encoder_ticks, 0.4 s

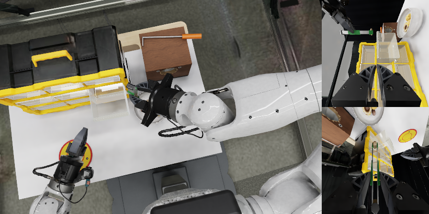R joints 36 -52 -39 -139 -60 -2 33, 348 64 334, 50 63 -59, -78 62 0, 21. L joints 148 -54 -107 -112 70 -28 38, 291 252 202, 84 -54 3, 3 -1 -100, 11. Camera 155 31 1025, 19 -4 -98, -21 -98 0
2456,1461,1606,466,1365,2029,2419,21,3734,1432,829,774,2842,1734,2480,11

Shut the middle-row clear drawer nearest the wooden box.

2387,1592,1398,624,957,2069,2004,0,3682,1335,973,745,2938,1842,2470,0
